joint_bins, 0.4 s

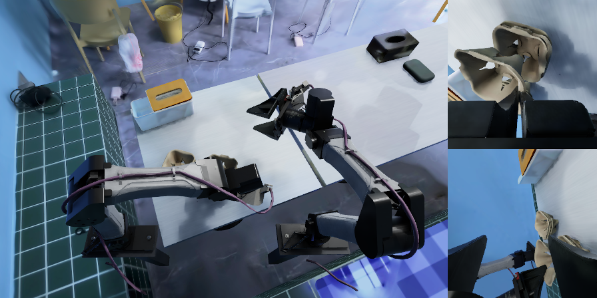R joints 9 72 45 3 -43 65, 312 -116 238, 55 78 -29, -4 -32 -95, 86. L joints -77 98 76 -53 -22 29, 150 -1 127, 41 -15 -90, -88 19 -44, 1. Camera -142 -7 858, 49 -2 -87, -1 -100 1

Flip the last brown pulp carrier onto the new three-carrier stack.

128 128 128 128 128 128 254 127 131 110 148 128 134 0
